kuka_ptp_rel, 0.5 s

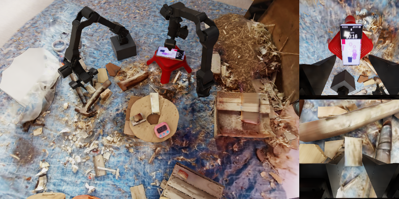R joints -65 130 72 -30 -25 -86, 378 -266 17, 4 41 -91, 99 -10 0, 37. L joints -66 103 83 -70 0 136, -99 8 209, 0 0 -100, 90 44 0, 85. Camera 706 525 1141, -39 -33 -86, -65 76 0

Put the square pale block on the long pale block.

R: PTP_REL {A1 0.04, A2 -3.05, A3 0.27, A4 -3.29, A5 0.00, A6 0.05}
R: GRIP(0.0)
L: GRIP(86.0)
